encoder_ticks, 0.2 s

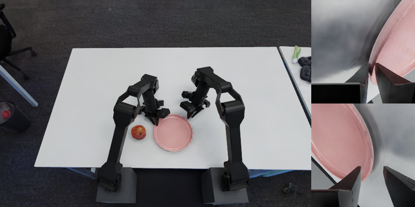R joints 12 138 104 -84 -23 -31, 322 -114 50, -51 30 -81, 45 -71 -55, 28. L joints -20 143 104 -83 24 20, 296 69 20, -59 -21 -78, -38 -78 50, 7. Camera -95 46 923, 49 2 -87, 0 -100 -2
2184,3620,3230,1088,1784,1690,28,1825,3680,3234,1107,2317,2277,7

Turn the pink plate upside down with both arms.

2191,3644,3236,1070,1789,1703,28,1825,3680,3234,1107,2317,2277,0
